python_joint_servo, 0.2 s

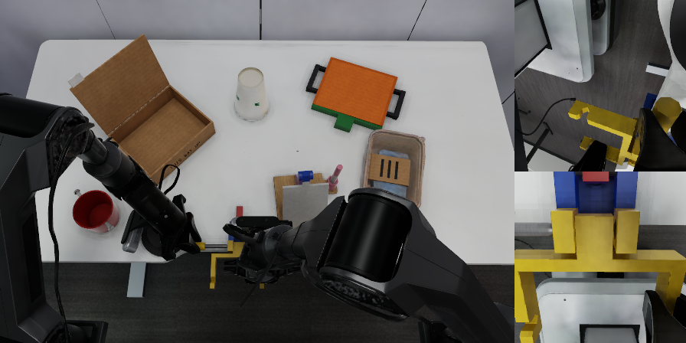R joints 67 133 -59 -5 20 70, 136 0 32, 0 0 -100, 1 -100 0, 9. L joints -12 132 -46 -58 35 -52, 190 142 37, -34 -43 -84, 93 0 -37, 16. Camera 10 -2 857, 39 2 -92, 1 -100 -1
right.servo_j([1.166, 2.322, -1.036, -0.082, 0.355, 1.226])
right.gripper.move(0.009)
left.servo_j([-0.213, 2.303, -0.800, -1.012, 0.611, -0.907])
left.gripper.move(0.016)

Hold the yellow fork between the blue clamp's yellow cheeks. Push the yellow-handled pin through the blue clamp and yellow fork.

right.gripper.move(0.000)
left.servo_j([-0.242, 2.305, -0.804, -1.043, 0.609, -0.914])
left.gripper.move(0.000)
